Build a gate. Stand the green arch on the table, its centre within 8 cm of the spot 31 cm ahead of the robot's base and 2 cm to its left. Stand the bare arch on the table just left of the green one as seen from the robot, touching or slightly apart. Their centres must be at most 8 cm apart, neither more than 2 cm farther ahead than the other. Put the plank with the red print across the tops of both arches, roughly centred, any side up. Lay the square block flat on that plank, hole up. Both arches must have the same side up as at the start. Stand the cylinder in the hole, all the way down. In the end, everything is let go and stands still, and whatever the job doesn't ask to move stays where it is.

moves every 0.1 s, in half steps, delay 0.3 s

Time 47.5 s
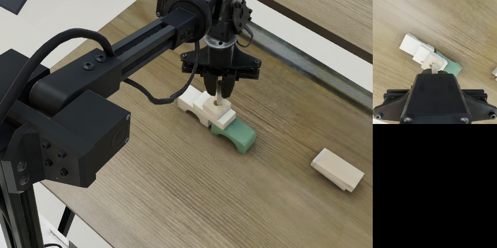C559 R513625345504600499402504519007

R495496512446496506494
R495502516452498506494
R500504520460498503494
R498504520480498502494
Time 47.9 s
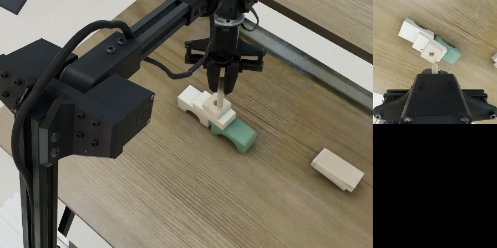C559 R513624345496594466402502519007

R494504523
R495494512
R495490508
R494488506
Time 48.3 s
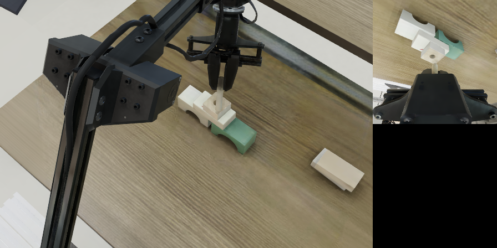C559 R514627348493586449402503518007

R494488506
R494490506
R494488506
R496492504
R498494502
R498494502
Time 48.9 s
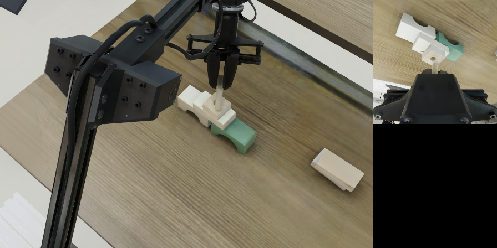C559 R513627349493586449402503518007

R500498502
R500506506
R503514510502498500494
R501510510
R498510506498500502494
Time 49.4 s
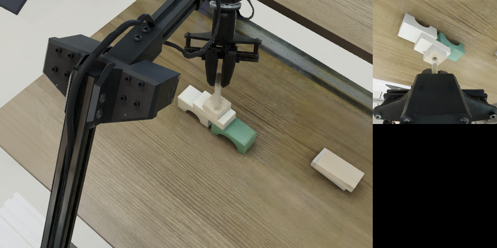C559 R513627349494586450402503518007

R498508506
R501510508
R502506500510500499494
R505502492520502497494
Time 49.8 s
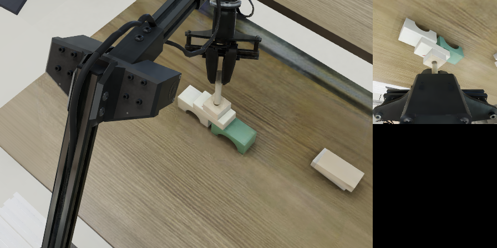C559 R514628351494586450402503517007

R503498486528502498494
R501498484532500498494
R501500482532500498494
R502500480530504498494
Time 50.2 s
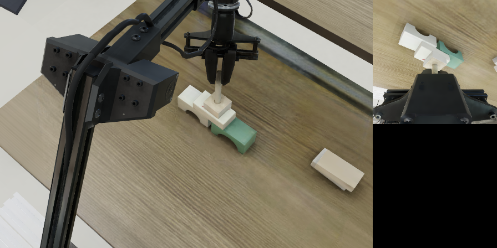C559 R513628351497590457401504516007

R502500480530504498494
R504502480528502498494
R504504480524502498494
R505506484522504498494
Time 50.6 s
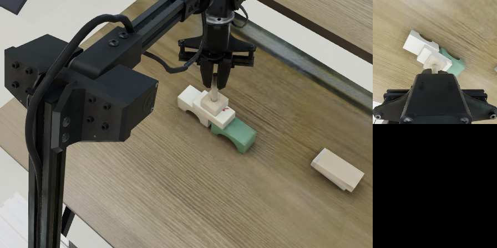C559 R512627349500598479402504517007

R505506488516504499494
R505506490510502499494
R503510490
R503514492500502502494
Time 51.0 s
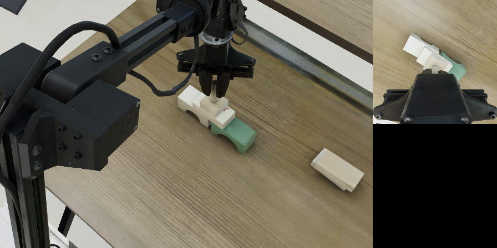C559 R511628346502600496402502518007

R506510494
R506506494
R506504494
R506502494
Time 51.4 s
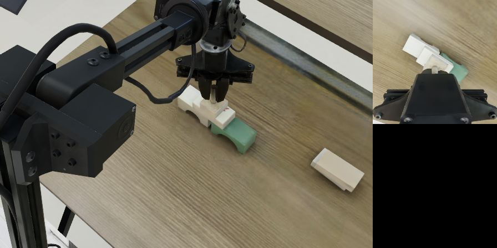C559 R511629346502600498402503517007

R508502493
R506502496
R504504496
hold
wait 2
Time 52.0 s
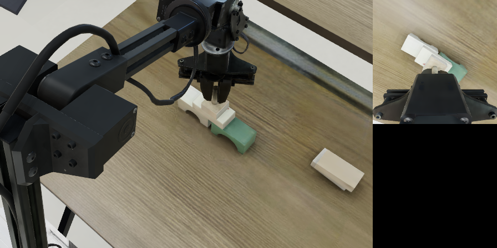C559 R512629345502600498402502518007

R500500498500500500514
R502500498500500500514
R502500498500500500511
hold
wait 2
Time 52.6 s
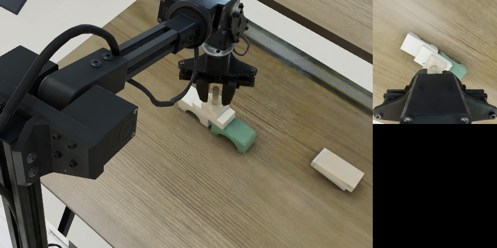C559 R512630345501600498402502518019

hold
R494484506502498500531
R491470511502496500531
R493454509502498500518
R494438506
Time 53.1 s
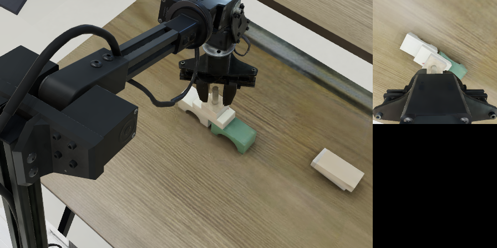C559 R512630345501600498402502518027

R496436506
R498440506
R498458504
R498470504
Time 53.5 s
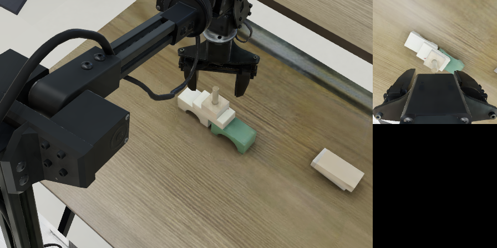C559 R512620345501600498402501519051

R496484502
R496490502
R498492502
R496492504
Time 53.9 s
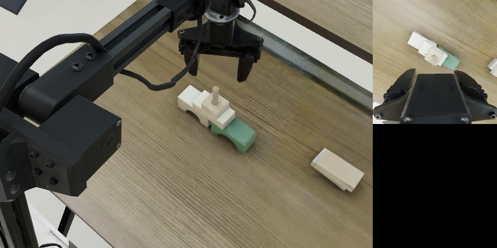C559 R512615345501600499402502519051

R496494504
R496494502
R498496500
hold
hold
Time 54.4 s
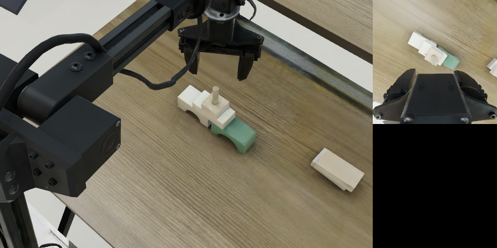C559 R512615345501600499402502519051

hold
hold
hold
hold
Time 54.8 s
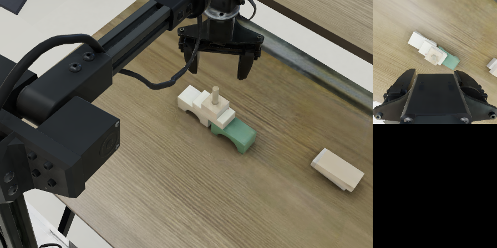C559 R512614345501600499402502519051

hold
hold
hold
hold
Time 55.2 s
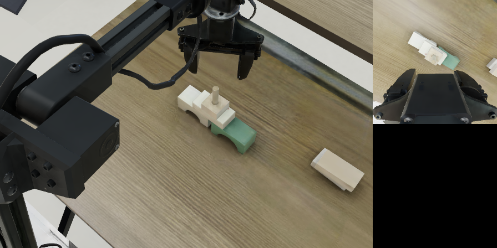C559 R512614345502600499402502519051

hold
hold
hold
hold
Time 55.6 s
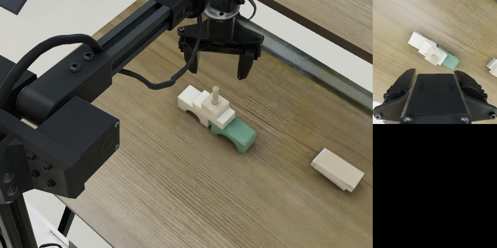C559 R512614345502600499402502519051

done
